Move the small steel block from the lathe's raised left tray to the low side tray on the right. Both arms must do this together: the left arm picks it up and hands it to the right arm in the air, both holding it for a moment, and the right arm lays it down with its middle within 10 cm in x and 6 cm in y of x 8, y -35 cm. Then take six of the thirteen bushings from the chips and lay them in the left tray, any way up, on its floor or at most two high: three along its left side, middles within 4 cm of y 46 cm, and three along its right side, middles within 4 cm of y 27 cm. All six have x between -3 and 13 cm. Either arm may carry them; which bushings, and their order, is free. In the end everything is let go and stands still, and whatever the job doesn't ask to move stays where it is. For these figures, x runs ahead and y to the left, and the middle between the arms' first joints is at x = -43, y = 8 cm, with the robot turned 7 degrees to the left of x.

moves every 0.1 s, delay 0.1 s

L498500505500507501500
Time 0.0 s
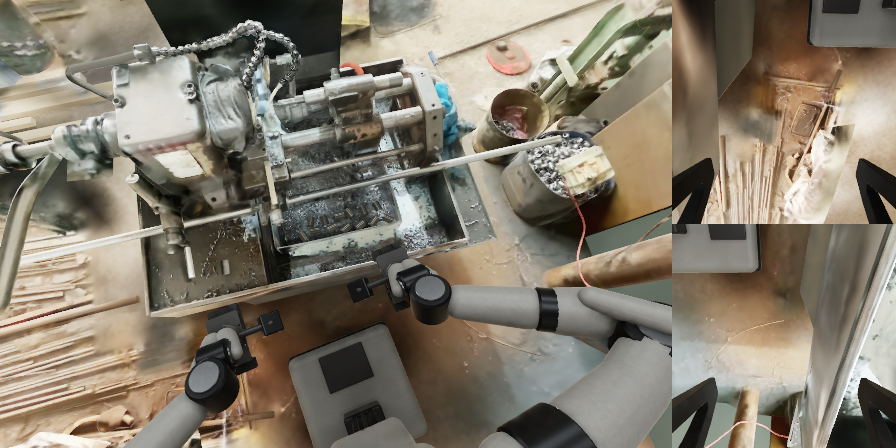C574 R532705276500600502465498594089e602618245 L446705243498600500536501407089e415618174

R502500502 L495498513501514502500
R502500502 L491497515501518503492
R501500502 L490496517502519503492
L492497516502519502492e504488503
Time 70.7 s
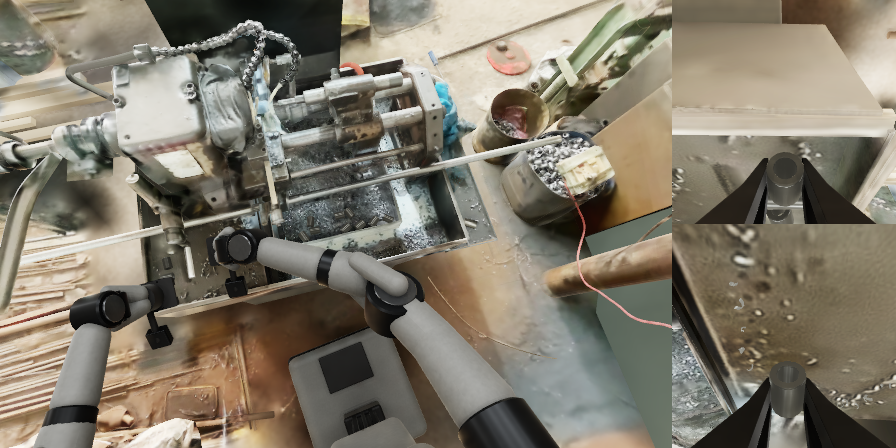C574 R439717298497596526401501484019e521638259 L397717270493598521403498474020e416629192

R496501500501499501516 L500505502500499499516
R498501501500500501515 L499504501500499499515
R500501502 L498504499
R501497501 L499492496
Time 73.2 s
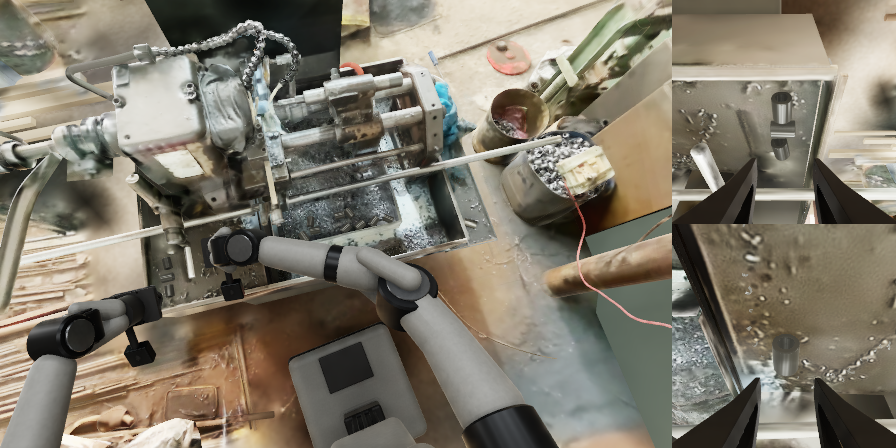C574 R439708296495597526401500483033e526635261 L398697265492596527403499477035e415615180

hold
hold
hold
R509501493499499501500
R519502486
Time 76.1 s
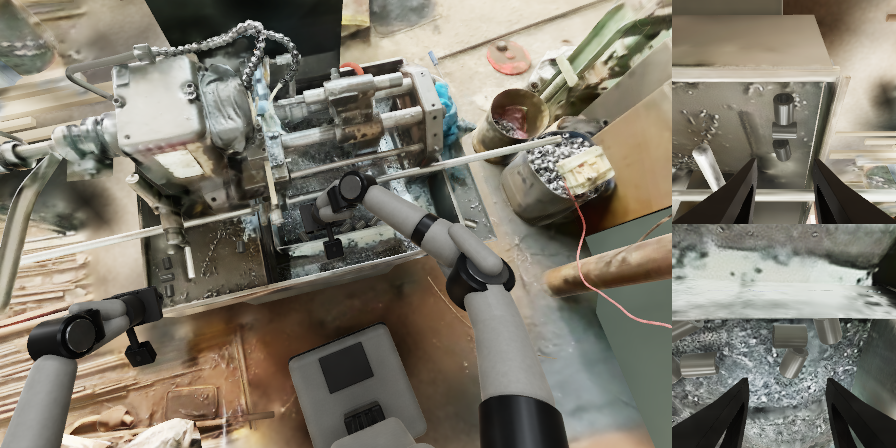C574 R487723315481598505406484470048e555639267 L398697265493596528403499477035e415615180

R498507500
R498507499
R498507500
R499508500
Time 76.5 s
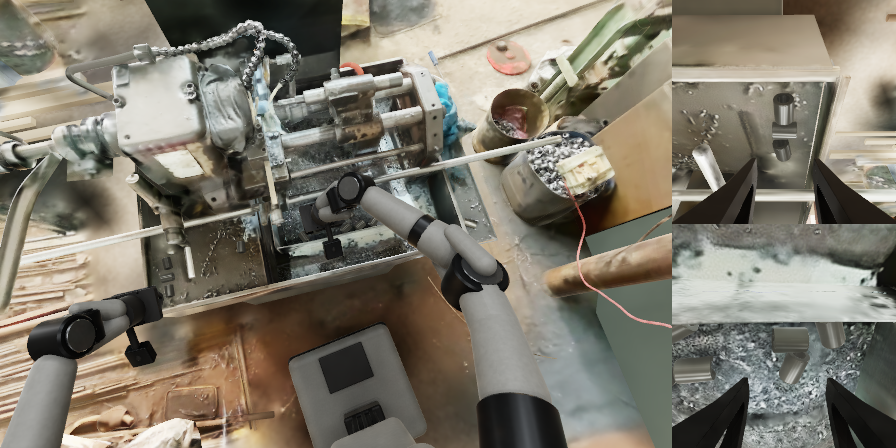C574 R486726316481598505406484470048e554640267 L398697265493596528403499477035e415615180

R498506499
R499503498
R499501499
hold
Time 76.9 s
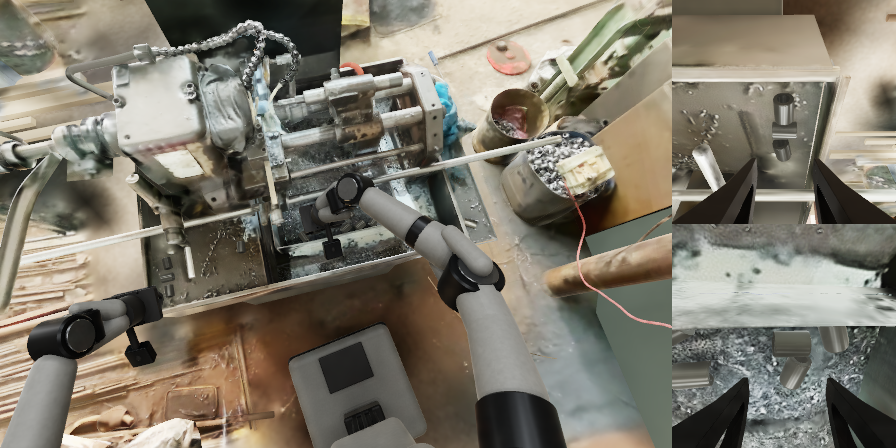C574 R486727316481598505406484470048e553641267 L398697265493596528403499477035e415615180

hold
hold
hold
hold
hold
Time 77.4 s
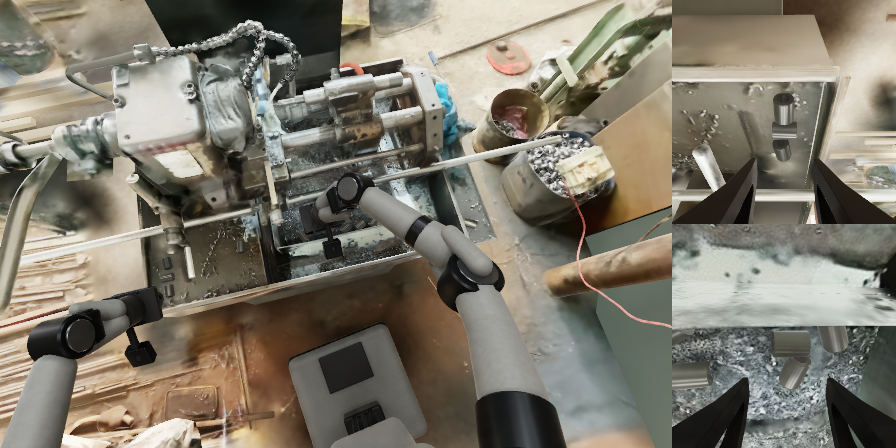C574 R486727316481598504406483470048e552641267 L398697265493596528403499477035e415615180

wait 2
R498504499499503496493
R496508498498505492493
R494509497498505493495
R492509496499503496500
R497512498500502497500
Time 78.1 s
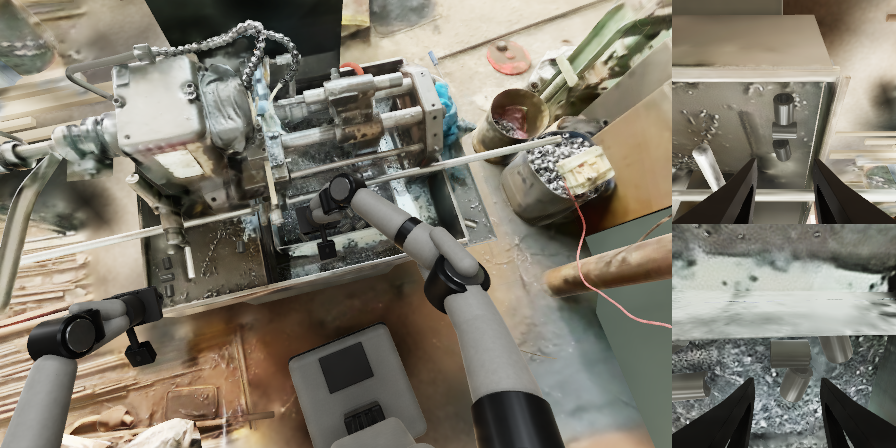C574 R485730315488599503404489475041e547642266 L398697265493596528403499477035e415615180

R500514501
R500512502
R498509501
R497507500
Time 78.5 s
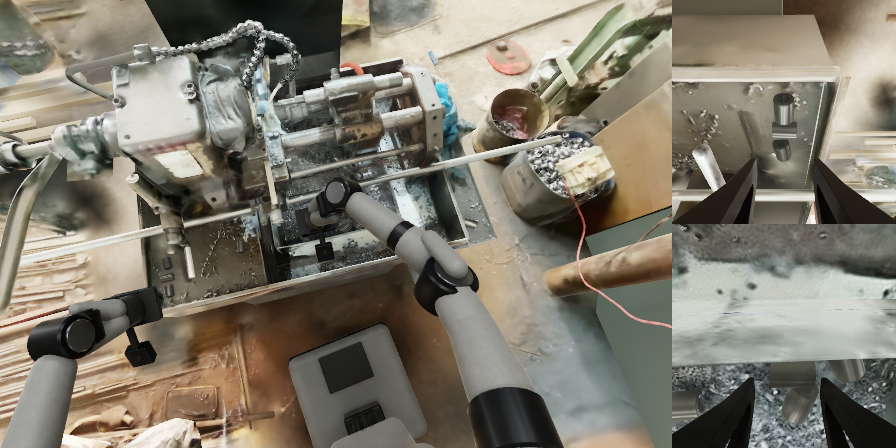C574 R485735315491600503403492477041e544644266 L398697265493596528403499477035e415615180

R497507499
R499505499499500500460
R500504499499500500460
R501501500500500500473
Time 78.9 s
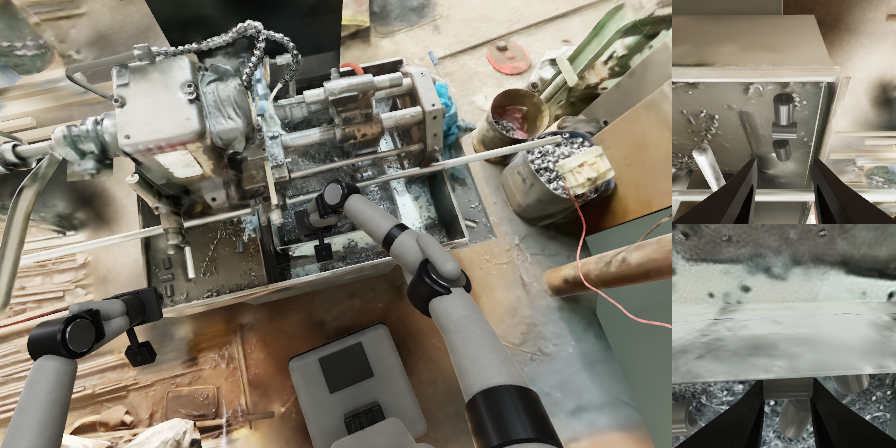C574 R484737316491600503403492477028e541645265 L398697265493596528403499477035e415615180

R504502501500500500473
R504492501500501500473
R504482500
R504472501
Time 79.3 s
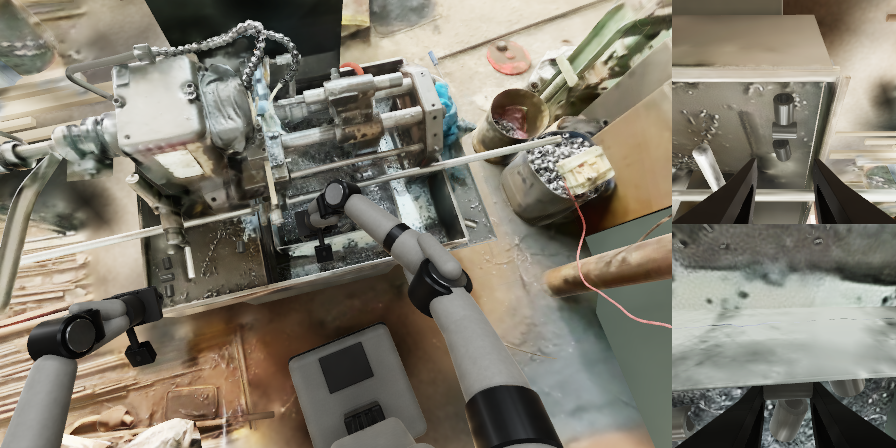C574 R484737314490599500403490477028e542645265 L398697265493596528403499477035e415615180

R501463505
R500474505
R502490504
R504500503
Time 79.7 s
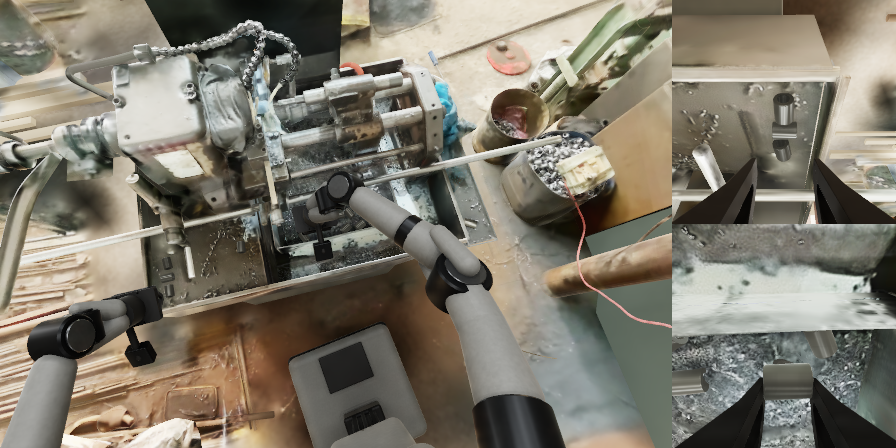C574 R484726314489599502403490477028e548640266 L398697265493596528403499477035e415615180

R503501501
R502501500
hold
R502500501
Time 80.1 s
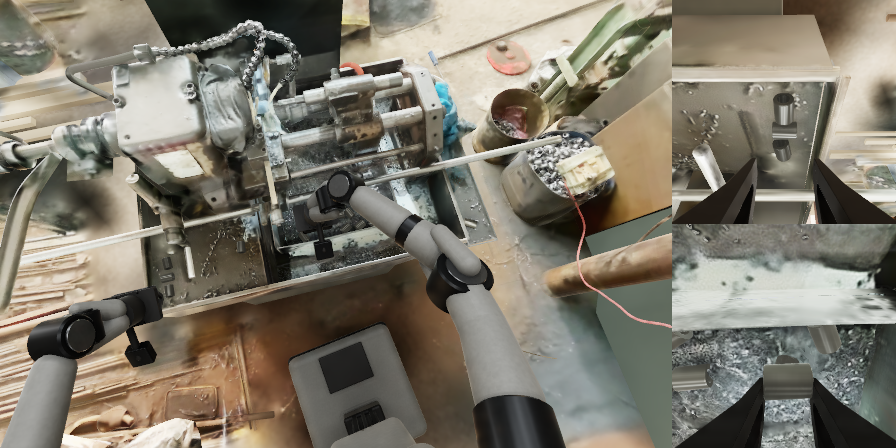C574 R484726315490599502403491477028e548639267 L398697265493596528403499477035e415615180

hold
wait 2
R501487497
R502474494
R504469490502499500490
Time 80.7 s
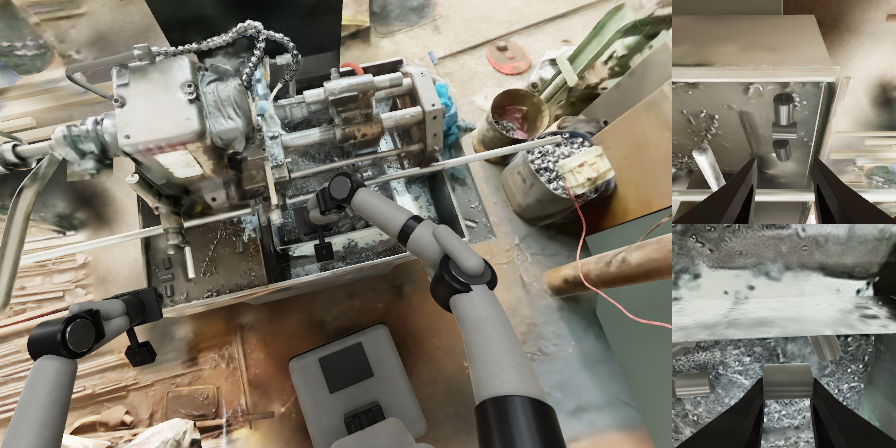C574 R485725312491600500403491477028e550638267 L398697265493596528403499477035e415615180

R504469489504500500490
R505478480503500499490
R505483477503500499490
R500485475503500499490
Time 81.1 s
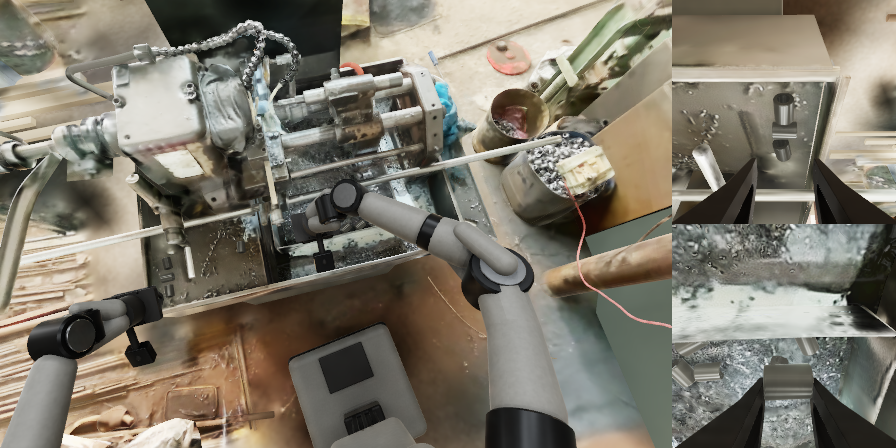C574 R485715305491599504403492476028e560631266 L398697265493596528403499477035e415615180

R493483476504500499490
R480486479504500499490
R471491482504499500490
R478495489
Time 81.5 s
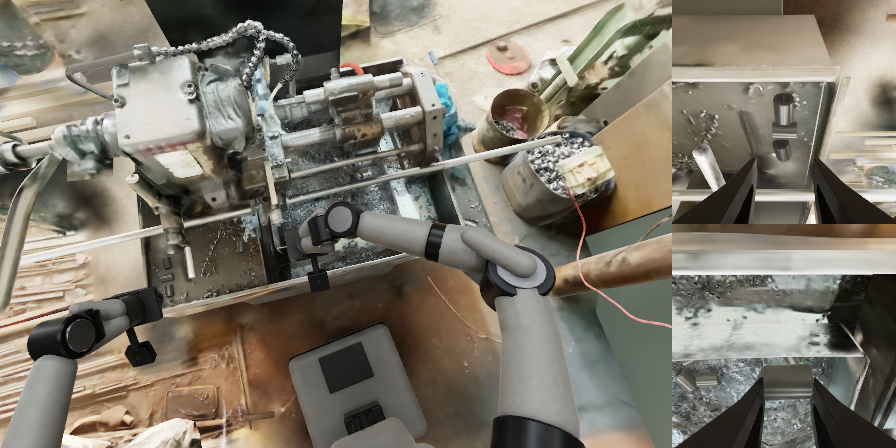C574 R482710296492599509403494477028e563627265 L398697265493596528403499477035e415615180

R475497489
R472498494503500499490
R464499493503500499490
R462499491503499500490
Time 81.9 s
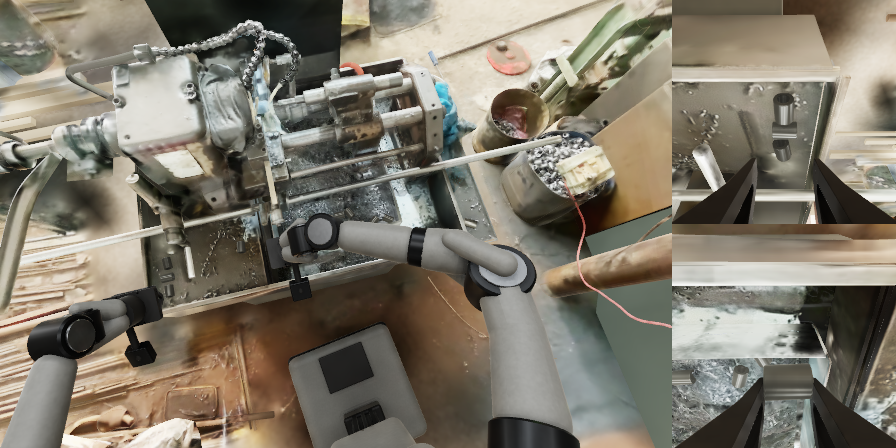C574 R472709292493599511403496476028e557628266 L398697265493596528403499477035e415615180

R464498494503500500490
R464498495503500500490
R463498494503500500490
R463497494503500500490
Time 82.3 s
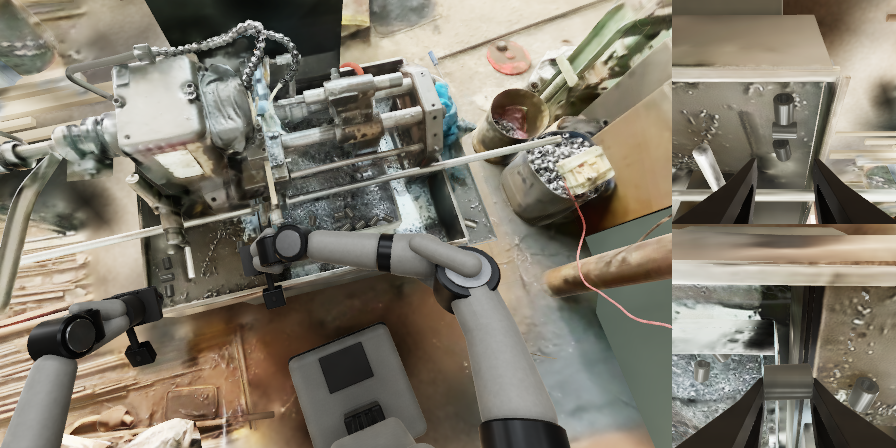C574 R458708289494599515403497476028e545630266 L398697265493596528403499477035e415615180

R463496496503500500490
R463494500504500500490
R468504504503500500490
R474514506
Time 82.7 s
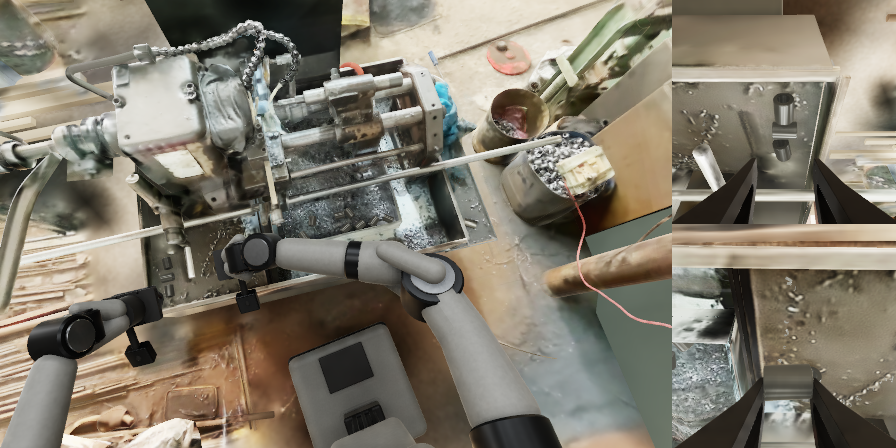C574 R445707288495598519403499477028e534633263 L398697265493596528403499477035e415615180

R486521504
R493519502
R496511501
R496506501
